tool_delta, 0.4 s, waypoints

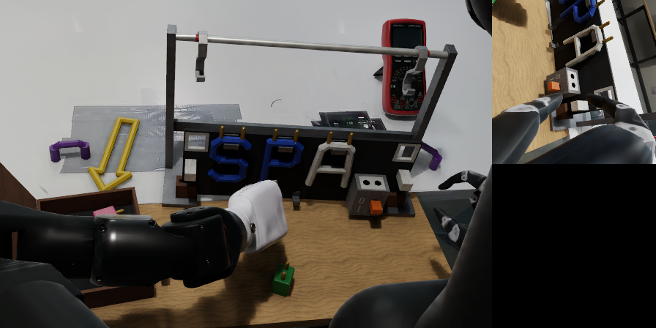R 320 568 541, -67 43 61, 10 -76 64, 24, tips -6 89 168, -6 138 177, -16 96 119, -34 97 119, -51 98 109. L 64 666 542, -26 80 55, 89 -3 46, 22, tips -14 95 169, -15 144 176, 1 103 122, 22 107 121, 38 110 118. Camera 719, 7 70 71, 99 -10 0

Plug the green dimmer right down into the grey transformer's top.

R500500500500500500505t500501500i500499500 L481495496502446463507t500500500i500500500
